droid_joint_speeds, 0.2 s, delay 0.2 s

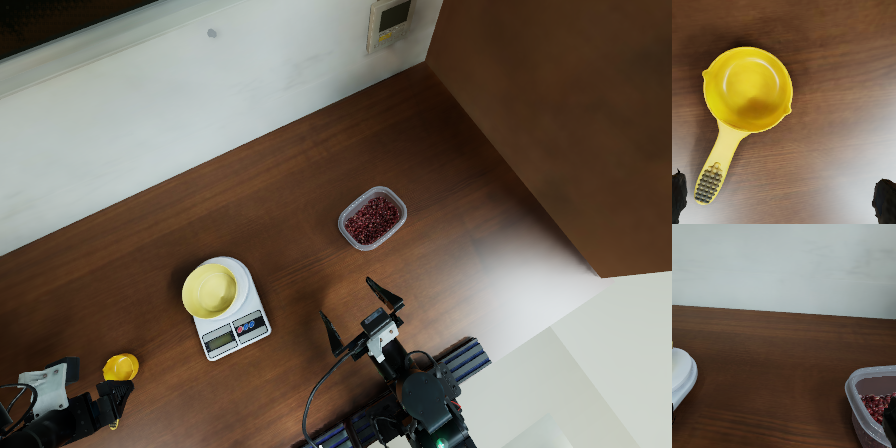R joints 2 1 1 -6 -4 0, 244 -223 189, 99 13 -11, 13 -99 0, 95. L joints 8 90 60 -48 8 15, 311 271 107, 22 -12 -97, -11 -99 10, 95. Camera 232 -195 737, 26 -14 -96, -48 -88 0

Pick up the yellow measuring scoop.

[0.00, 0.00, 0.00, 0.00, 0.00, 0.00, 0.01, -0.01, 0.38, 0.41, -0.34, -0.07, 0.02, 0.00]
